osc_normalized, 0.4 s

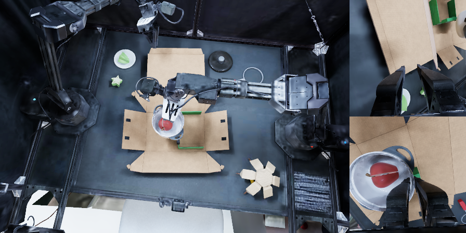R 17 59 134, 3 12 -99, 98 -18 1, 5. L 279 157 133, -52 -33 -79, -85 10 52, 23. Camera -243 30 897, 29 2 -96, 10 -99 1

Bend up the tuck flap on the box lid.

[-0.033, 0.161, -0.129, -0.002, 0.006, 0.043, 1.00, 0.118, 0.057, -0.032, 0.043, 0.072, 0.159, 0.26]
